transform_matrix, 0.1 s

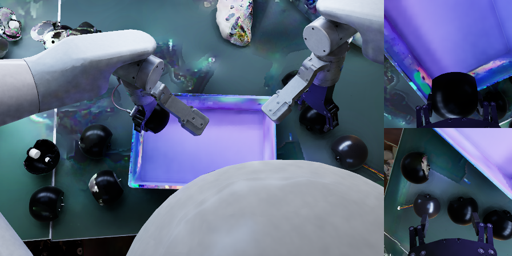R 334 -251 156, -31 -15 -94, 77 53 -34, 71. L 369 130 124, -1 1 -100, -85 52 1, 68. Camera 110 44 899, 27 -1 -96, -5 -100 0
right matrix: -0.554 0.773 -0.308 0.334 0.831 0.535 -0.153 -0.251 0.047 -0.341 -0.939 0.156; gripper: 0.071
left matrix: -0.524 -0.851 -0.006 0.369 -0.852 0.524 0.008 0.130 -0.003 0.009 -1.000 0.124; gripper: 0.068

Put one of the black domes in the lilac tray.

right matrix: -0.605 0.742 -0.289 0.330 0.796 0.573 -0.196 -0.249 0.020 -0.349 -0.937 0.155
left matrix: -0.608 -0.794 -0.003 0.359 -0.794 0.608 0.009 0.108 -0.006 0.008 -1.000 0.126; gripper: 0.027
